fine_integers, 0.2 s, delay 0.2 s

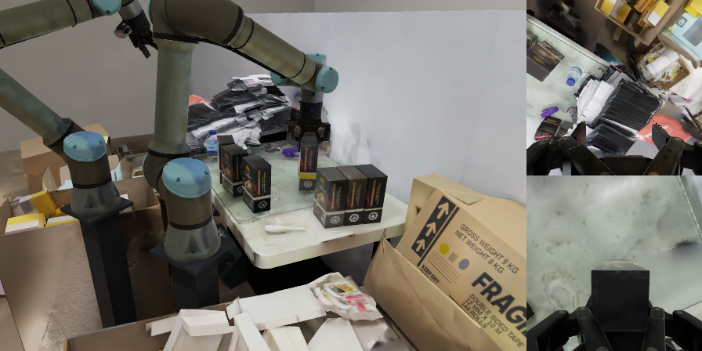R 525 -289 142, 0 0 -100, 52 -85 0, 59. L 373 271 429, 51 1 -86, 1 100 1, 87. Camera -596 -814 569, 77 49 -40, 54 -84 1
52499,-28933,14224,-30216,-8494,7,5939,37277,27129,42901,225,26010,141,8733

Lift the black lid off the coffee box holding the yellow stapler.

51885,-29397,22206,-30242,-8502,-45,1866,37277,27130,42900,225,26010,141,8734
